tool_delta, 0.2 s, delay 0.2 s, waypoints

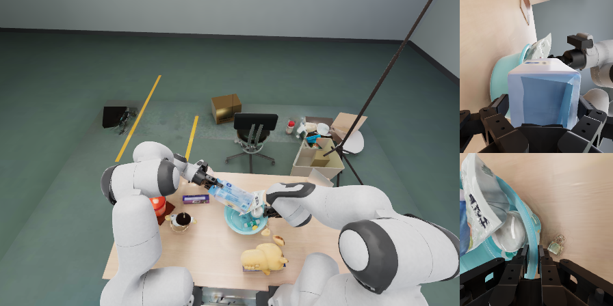R 208 981 387, -41 91 6, 90 42 -14, 12. L -24 934 501, 88 16 -45, 11 -98 -14, 84. Camera 1064, 2 78 63, 100 -2 0

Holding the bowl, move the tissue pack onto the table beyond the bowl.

R500499500501501499489 L499503505499501500457
